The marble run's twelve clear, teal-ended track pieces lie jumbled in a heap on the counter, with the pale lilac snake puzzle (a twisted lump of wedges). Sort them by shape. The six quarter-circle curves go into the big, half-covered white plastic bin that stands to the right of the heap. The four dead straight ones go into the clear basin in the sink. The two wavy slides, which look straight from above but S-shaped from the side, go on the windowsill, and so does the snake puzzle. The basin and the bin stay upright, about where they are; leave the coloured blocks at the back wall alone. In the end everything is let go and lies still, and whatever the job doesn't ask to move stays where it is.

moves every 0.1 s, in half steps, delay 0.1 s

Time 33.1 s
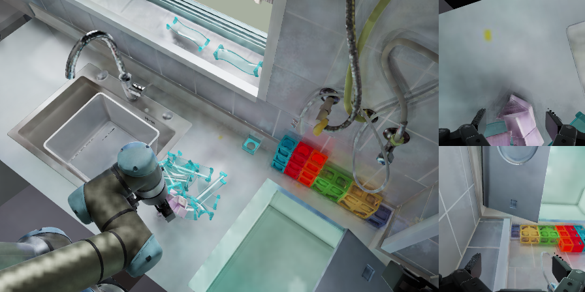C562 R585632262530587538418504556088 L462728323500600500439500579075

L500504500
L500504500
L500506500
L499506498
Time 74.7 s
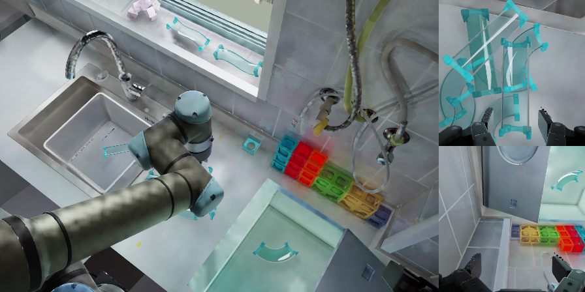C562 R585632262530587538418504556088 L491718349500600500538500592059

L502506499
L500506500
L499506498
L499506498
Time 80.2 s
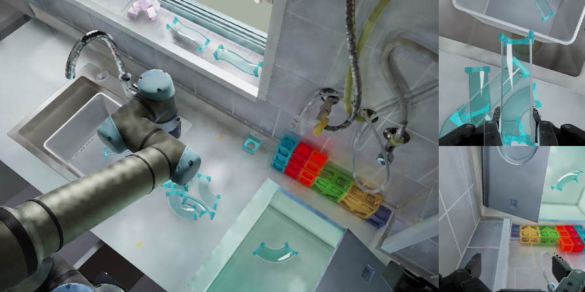C562 R585632262530587538418504556088 L463717363497600497527504596038

L377552567494478505490
L378556564494476505490
L381564558495476507490
L387570555495476507490
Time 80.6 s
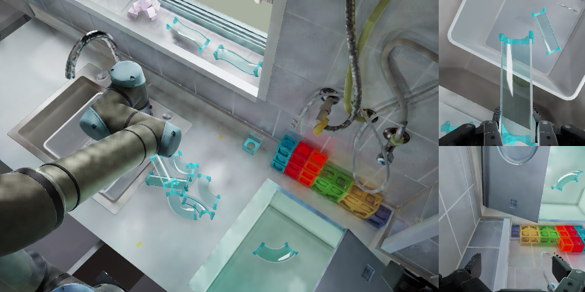C562 R585632262530587538418504556088 L441727375495600492512509599038

L397580544495478507490
L405586537494478505490
L418594524496480505490
L428600517496482506490
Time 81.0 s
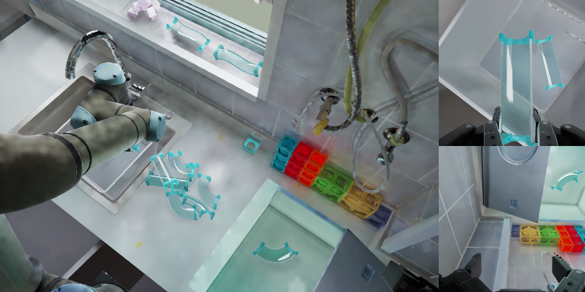C562 R585632262530587538418504556088 L423743382492599488498512599038

L435614509496484506490
L435626504496482506490
L443626502497484504490
L449618501497488504490
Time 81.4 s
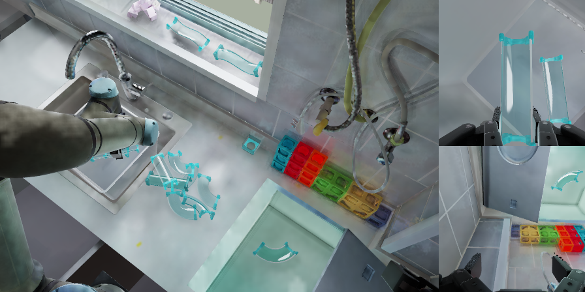C562 R585632262530587538418504556088 L412764383490598485487514598038

L470590499499494503490
L484566499
L497532499
L499516498
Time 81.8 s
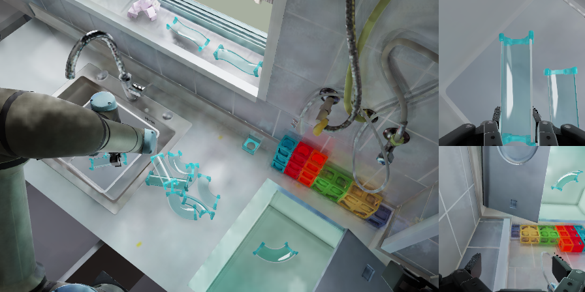C562 R585632262530587538418504556088 L408778383489598484484514598038

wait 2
L500502500
L500504500
L500506500
L500506500
L500506500
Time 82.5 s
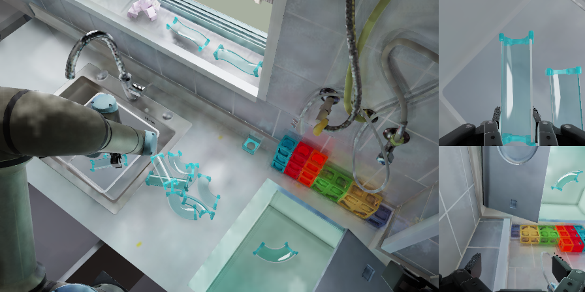C562 R585632262530587538418504556088 L408779383489598484484514598037

L500506500
L500504500
L500504500
L500504500
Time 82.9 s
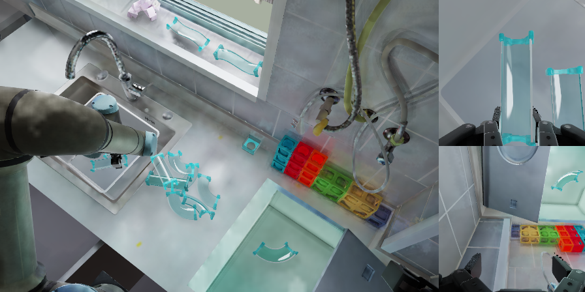C562 R585632262530587538418504556088 L408780383489598484484514598037

L500506500
L500506500
L500506500
L500506500
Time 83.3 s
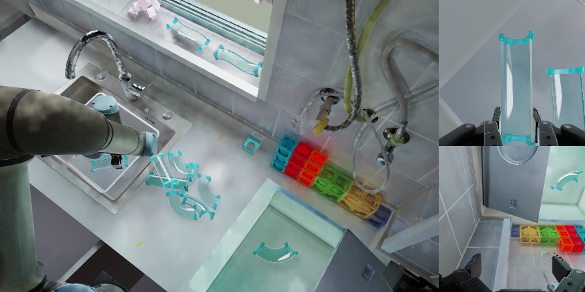C562 R585632262530587538418504556088 L408781383489598484484514598037

L500504500
L500504500
L500506500
L500506500
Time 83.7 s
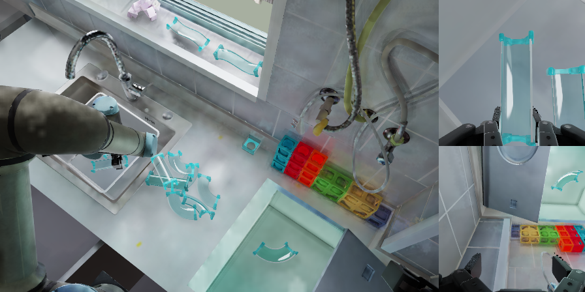C562 R585632262530587538418504556088 L408781383489598484484514598037

L500506500
L501504502
L500506500
L500506500
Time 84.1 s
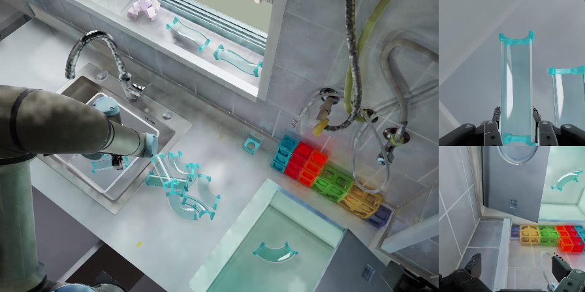C562 R585632262530587538418504556088 L408782383489598484484514598037

L500504500500500500515
L500500500498500501515
L500498500500500500515
L500500500500500500513
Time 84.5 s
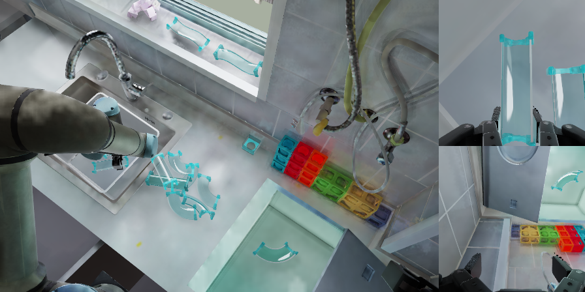C562 R585632262530587538418504556088 L408783383489598484484514598052

hold
hold
hold
L502484499
L503470501
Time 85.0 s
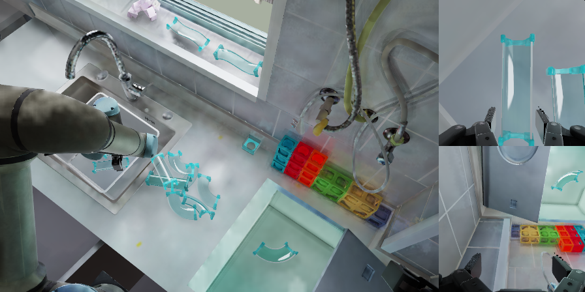C562 R585632262530587538418504556088 L408783383489598484484514598052

L506438504
L511418503
L530388501502488499500
L543372496504476500500
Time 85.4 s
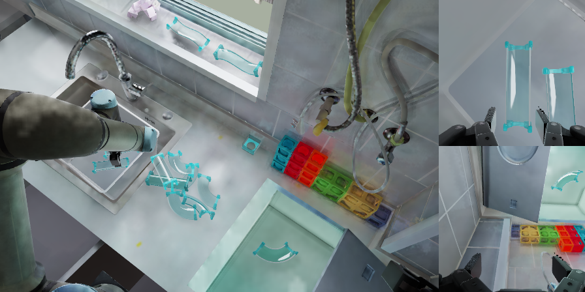C562 R585632262530587538418504556088 L409769384489598484483514598052

L556364487508452498518
L559366483513436498518
L565380469512420496518
L568392461512416496508
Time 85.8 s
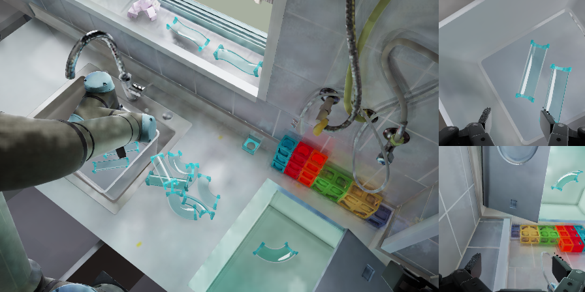C562 R585632262530587538418504556088 L420745381496599488448508585071

L572408443510410493500
L576414434510406493500
L581424425506402490500
L583430422503402489500
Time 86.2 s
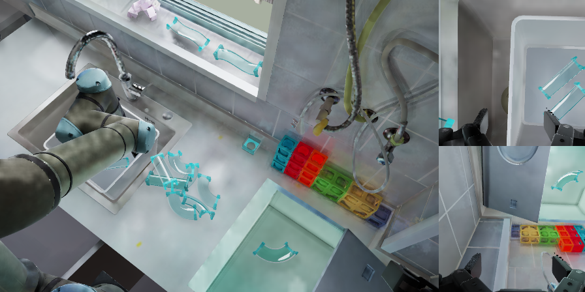C562 R585632262530587538418504556088 L434729369506600494409508542071

L588436417500404487500
L592438413498404487500
L597444408497410486500
L599450404495414485500
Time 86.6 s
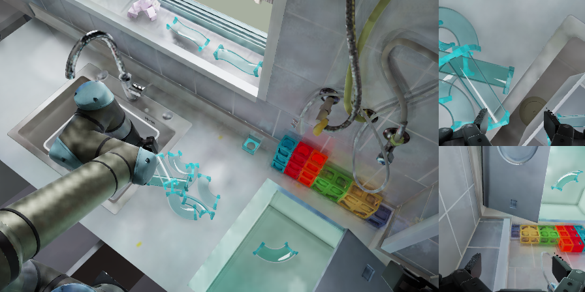C562 R585632262530587538418504556088 L450718354516599500403515482071

L590462416495434487500
L577470427495450489500
L551494454497474495500
L534512474499488498500
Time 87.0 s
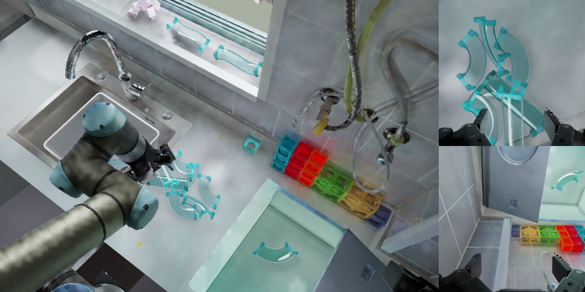C562 R585632262530587538418504556088 L465712340522597504417521449071

L513516491
L506508495
hold
hold
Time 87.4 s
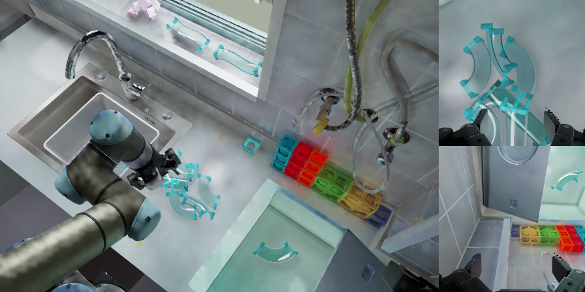C562 R585632262530587538418504556088 L466714339522598504417521448071

hold
L500504500
L500504500
L500506500
L500506500
L500506500
L503506501
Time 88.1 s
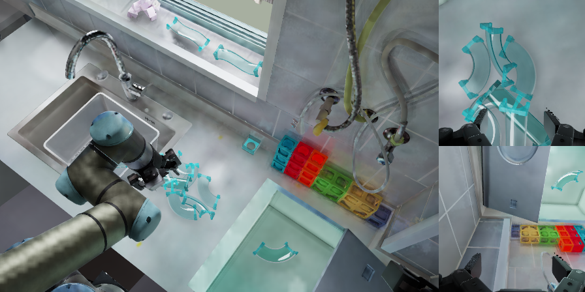C562 R585632262530587538418504556088 L467715339522598504417521448071

L502506499
L502506499
L500504500
L501504502
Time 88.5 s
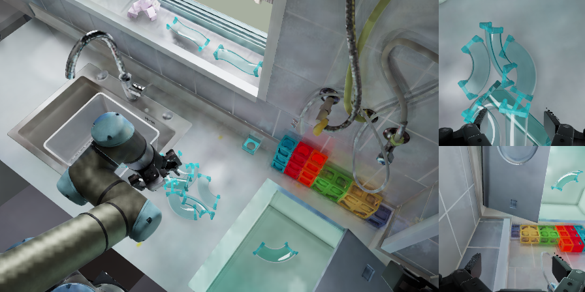C562 R585632262530587538418504556088 L467716339522598504417521448071

L501506502
L501506502
L500506500
L500506500
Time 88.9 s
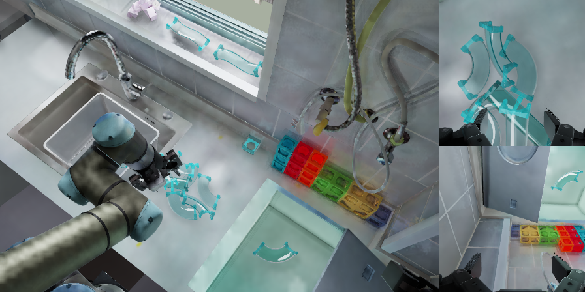C562 R585632262530587538418504556088 L467717339522598504417521448071

L500504500
L502504499
L502504499
L502506499
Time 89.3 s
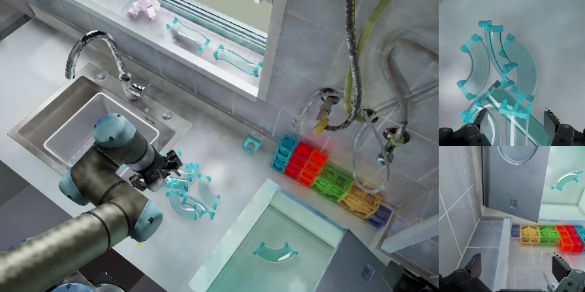C562 R585632262530587538418504556088 L467718339522598504417521448071

L500506500
L500506500
L500506500
L502508499
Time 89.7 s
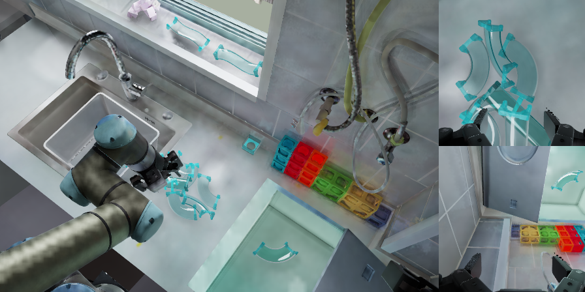C562 R585632262530587538418504556088 L467719339522598504417521448071

L502506499
L502506499
L501504502
L501506502
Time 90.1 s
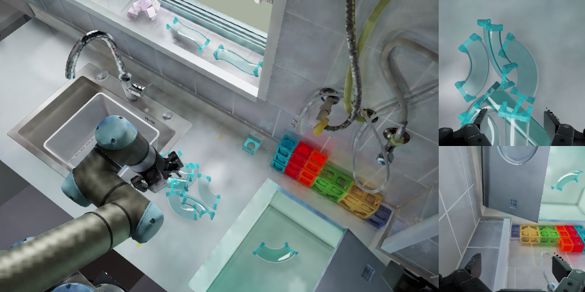C562 R585632262530587538418504556088 L468720339522598504417521448071

L500506500
L500506500
L500506500
L503506501
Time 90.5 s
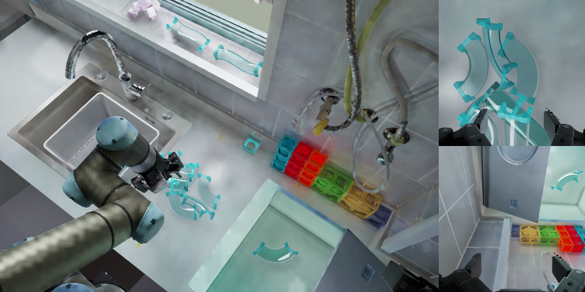C562 R585632262530587538418504556088 L468720340522598504417521448071

L502504499
L502504499
L500504500
L501506502
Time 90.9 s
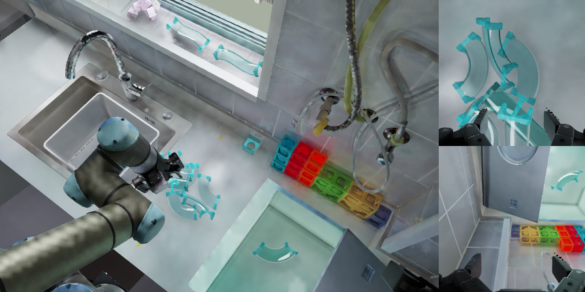C562 R585632262530587538418504556088 L468721340522598504417521448071

L500506500
L500506500
L502506499
L502506499
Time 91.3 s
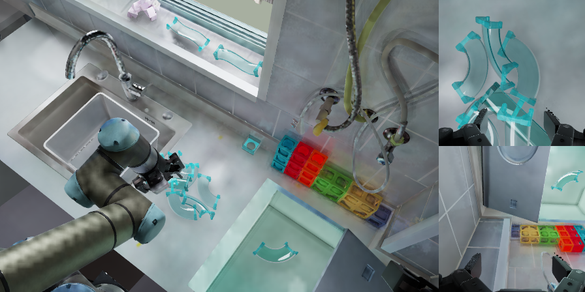C562 R585632262530587538418504556088 L468722340522598504417521448071

L502506499
L500504500
L500506500
L500506500
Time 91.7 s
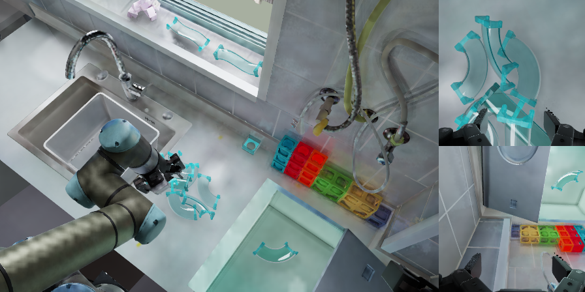C562 R585632262530587538418504556088 L468723340522598504417521448071

L500506500
L502506499
L502506499
L502504499
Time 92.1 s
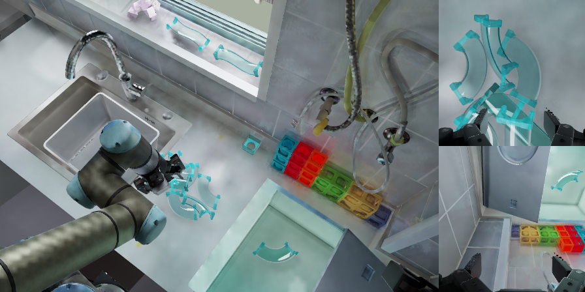C562 R585632262530587538418504556088 L469724340522598504417521448071

L501504502
L501506502
L501506502
L500506500
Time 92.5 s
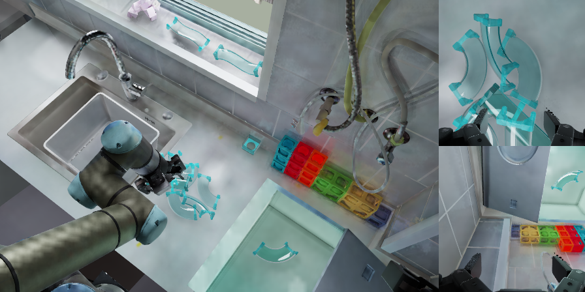C562 R585632262530587538418504556088 L469725340522598504417521448071

L500506500
L502506499
L502504499
hold
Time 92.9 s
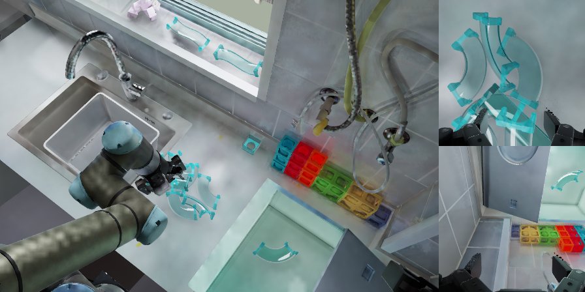C562 R585632262530587538418504556088 L469726340522598504417521448071

hold
hold
hold
L500500500500498500460
L500500500500498500460
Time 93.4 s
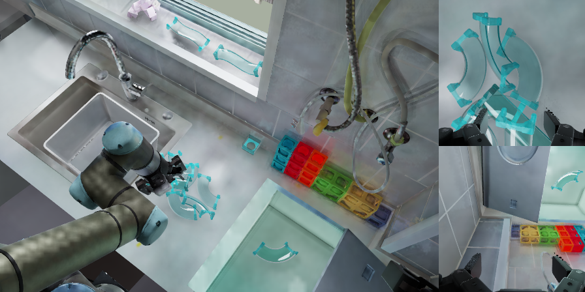C562 R585632262530587538418504556088 L469726340522598504417521448071

L500500500500500500460
L500498500500500500460
L500498500500500500460
L500498500500500500460
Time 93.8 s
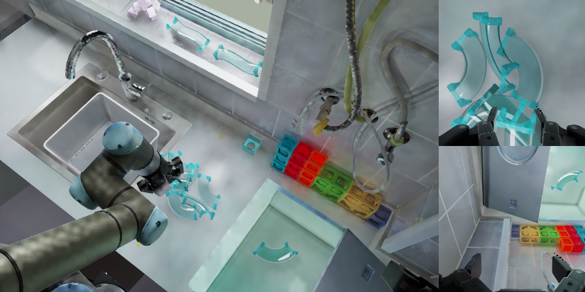C562 R585632262530587538418504556088 L469726340522598504417521448048

L500498500500500500460
hold
L498484501
L498470501
L498442501
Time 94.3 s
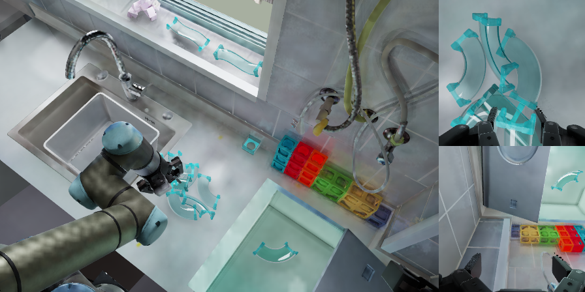C562 R585632262530587538418504556088 L469724339521598504417520448048

L496426502
L499424503
L499434503
L500462500
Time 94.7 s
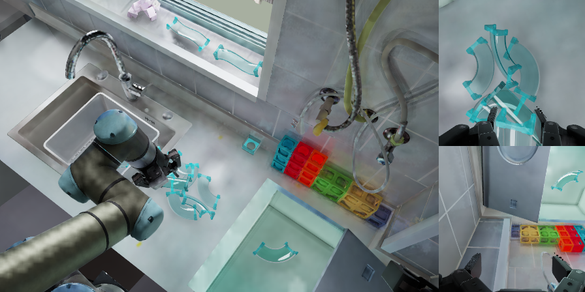C562 R585632262530587538418504556088 L468712339521598504417520448048

L500482500
hold
hold
L486508512502502499490
L471520522
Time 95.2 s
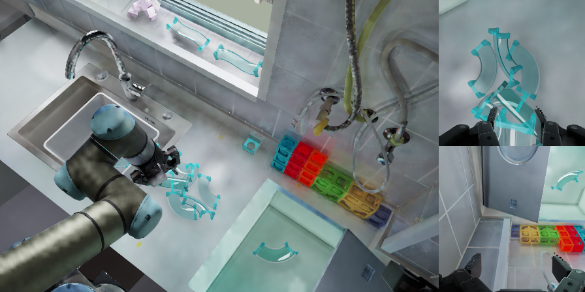C562 R585632262530587538418504556088 L468710340522598504417521448048

L440542542503506501490
L423556552504508503490
L403568565505512504490
L398570568507514505490
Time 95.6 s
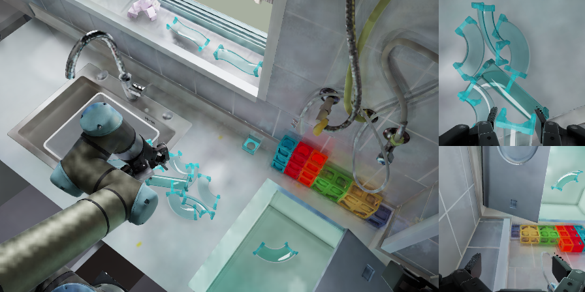C562 R585632262530587538418504556088 L455719349521598506415521452048

L394572574507516505490
L394572574510516506490
L393572577508518507490
L392572575509518509490
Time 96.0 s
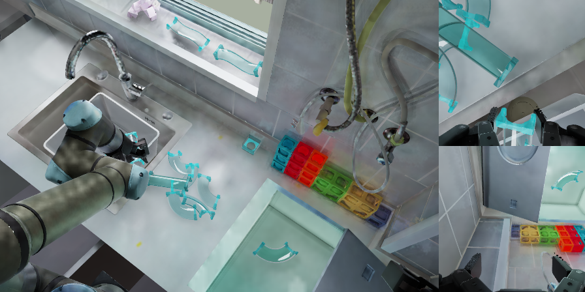C562 R585632262530587538418504556088 L436732362518598509409520463048

L394574574508518507490
L395578571508518507490
L397582571508518507490
L401586571508516507490
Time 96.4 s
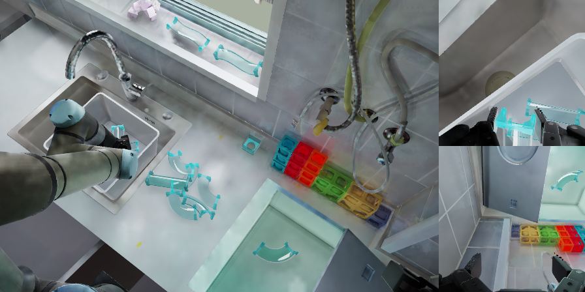C562 R585632262530587538418504556088 L417746375514598512405517475048

L402590568508514507490
L404594567505514506490
L420594554505512504490
L435596544502508504490
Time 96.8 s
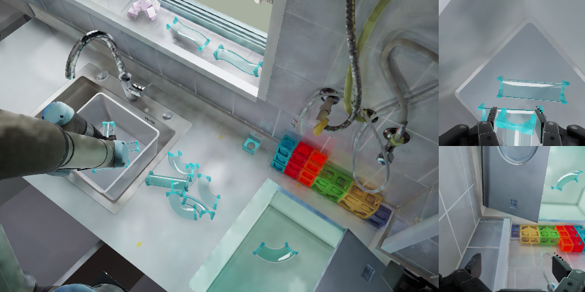C562 R585632262530587538418504556088 L400763387511598515402514484048

L467578524
L484560513
L498530501
L498512501
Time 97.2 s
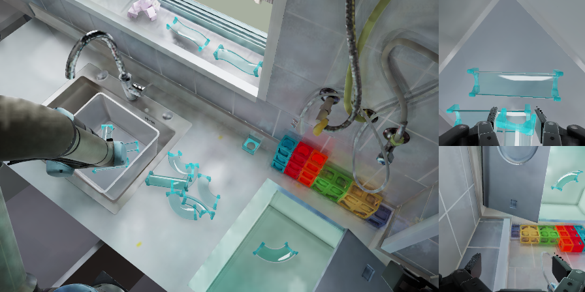C562 R585632262530587538418504556088 L396775390511598515402513486048

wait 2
L498502501
L498504501
L498506501
L498506501
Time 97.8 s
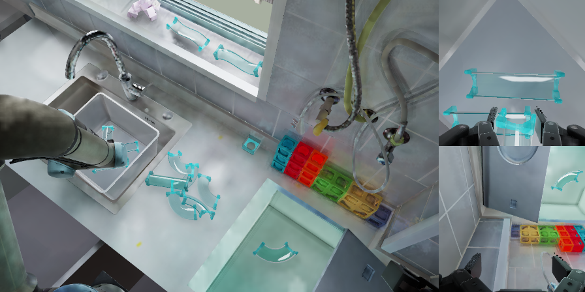C562 R585632262530587538418504556088 L396776390511598515402513486048

L498506501
L498506501
L498506501
L498506501
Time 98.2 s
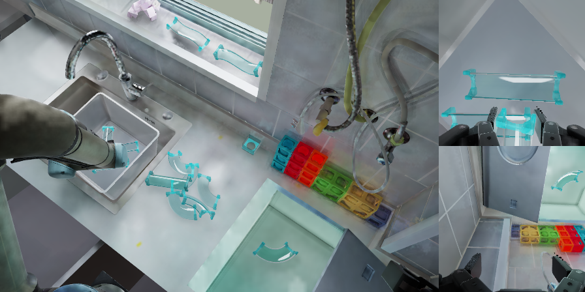C562 R585632262530587538418504556088 L396777390511598515402513486048

L499506503
L499506503
L499506503
L498504501
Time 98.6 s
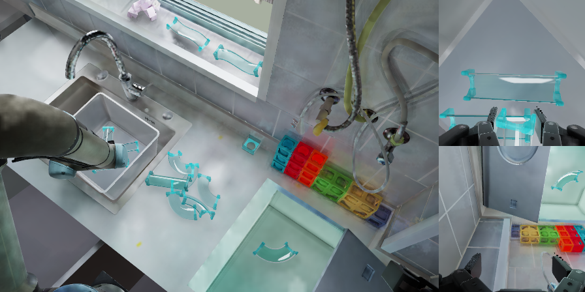C562 R585632262530587538418504556088 L395778390511598515402513486048

L498504501
L498506501
L498508501
L499506503
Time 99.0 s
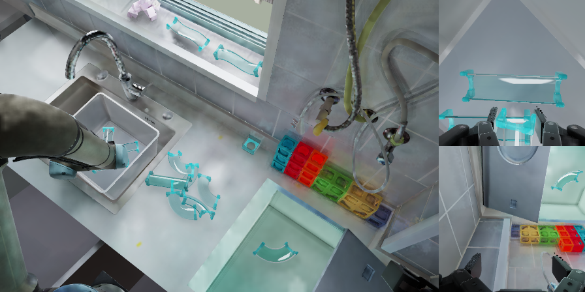C562 R585632262530587538418504556088 L395779390511598515402513486048

L499506503
L498504501
L500506500
L500506500
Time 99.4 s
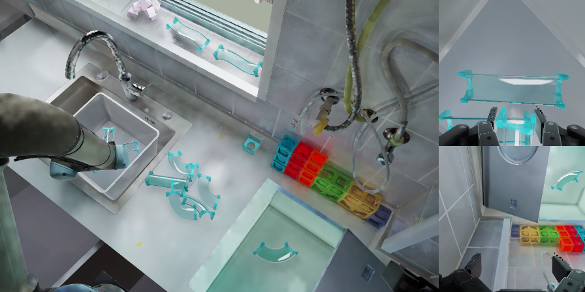C562 R585632262530587538418504556088 L395779390511598515402513486048

L500508500
L500506500
L498506501
L499504503
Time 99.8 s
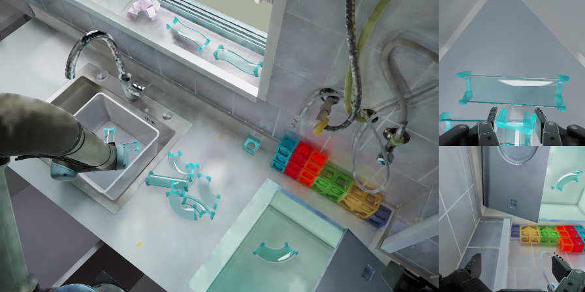C562 R585632262530587538418504556088 L395780390511598515402513486048

L499504503502500499515
L500500500500500500515
L500500500500500500515
L500500500498500501513
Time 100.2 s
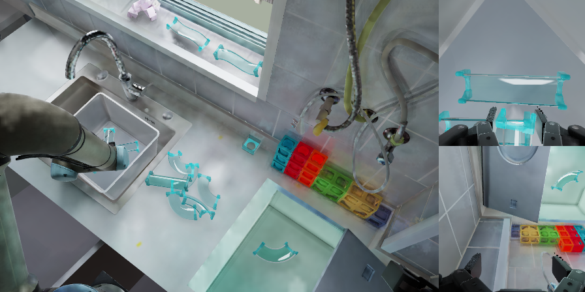C562 R585632262530587538418504556088 L395781390511598515402513486062

hold
hold
hold
hold
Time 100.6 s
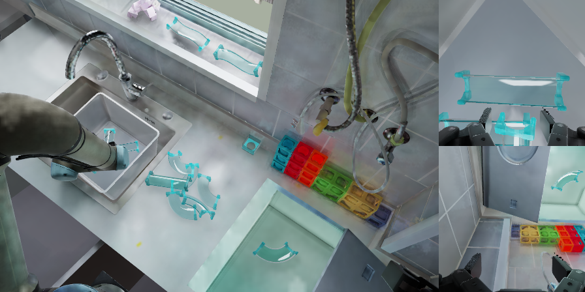C562 R585632262530587538418504556088 L395781391511598515402513486062

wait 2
L499484498
L498468496
L504438491
L509420487500498500500
L543400474498494501500
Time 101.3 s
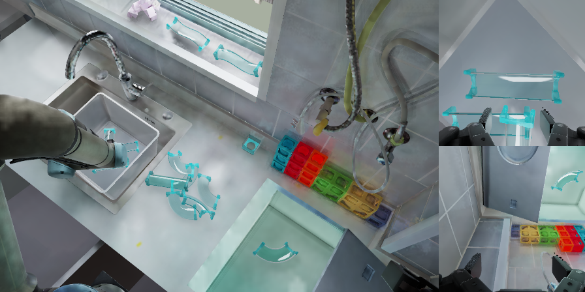C562 R585632262530587538418504556088 L396771389511598515402513485062

L570396465494490501500
L598396455492486502500
L603400455492484502500
L610408451491482505500
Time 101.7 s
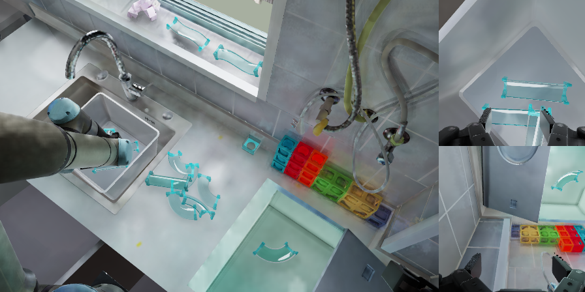C562 R585632262530587538418504556088 L411752382509599512403511477062

L611410453491480505500
L612414452491480505500
L614416451490480503500
L616420450491482505500
